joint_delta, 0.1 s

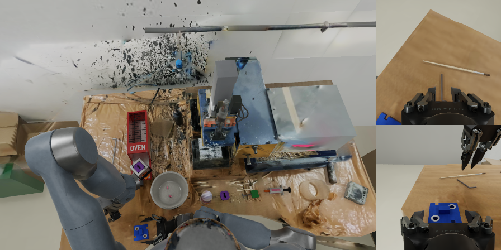R joints -48 59 -41 107 11 -12 -25, 161 211 11, -8 92 -39, 100 8 -1, 79. L joints 110 76 -31 -128 66 -33 7, 220 347 63, -18 38 -91, 86 50 4, 30. Camera 48 24 1187, 47 -3 -88, -5 -100 1

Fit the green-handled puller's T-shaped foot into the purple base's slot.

R506487511553513456499501
